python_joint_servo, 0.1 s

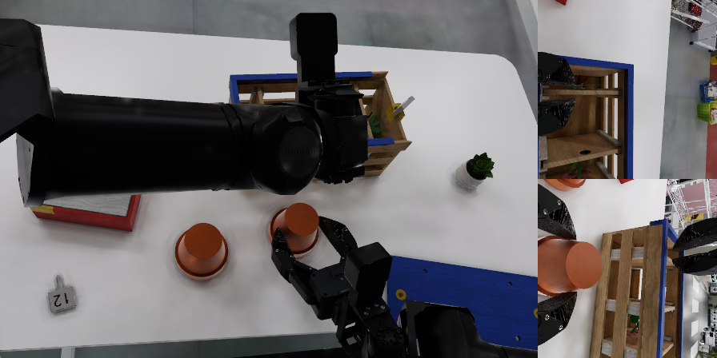R joints -21 -33 78 -111 -45 4 -60, 403 13 45, 88 22 -42, 24 -97 0, 67. L joints -93 33 -111 -109 135 -6 70, 528 62 148, 58 4 -81, 6 -100 -1, 14. Camera 151 209 735, 43 -20 -88, -10 -98 17
right.servo_j([-0.374, -0.575, 1.355, -1.939, -0.794, 0.064, -1.056])
right.gripper.move(0.067)
left.servo_j([-1.622, 0.569, -1.935, -1.908, 2.350, -0.107, 1.218])
left.gripper.move(0.014)

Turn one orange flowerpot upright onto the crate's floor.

right.servo_j([-0.377, -0.575, 1.355, -1.937, -0.795, 0.070, -1.057])
right.gripper.move(0.050)
left.servo_j([-1.637, 0.574, -1.922, -1.919, 2.365, -0.102, 1.230])
left.gripper.move(0.015)
